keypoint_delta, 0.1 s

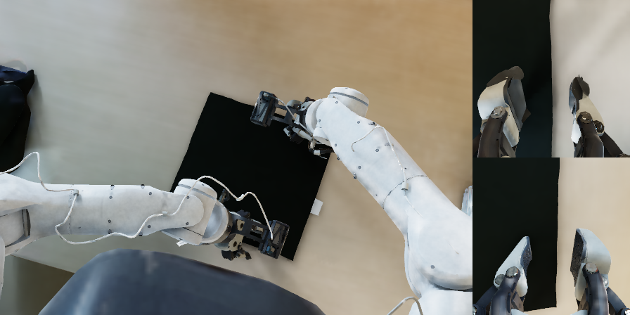R 130 1002 329, -27 92 29, 34 -20 92, 44. L 30 1002 47, 47 87 -18, -34 -1 -94, 44. Camera 1025, 0 97 23, 100 0 0

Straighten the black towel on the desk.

R500502501499501496502499504 L501502501497500496500501504
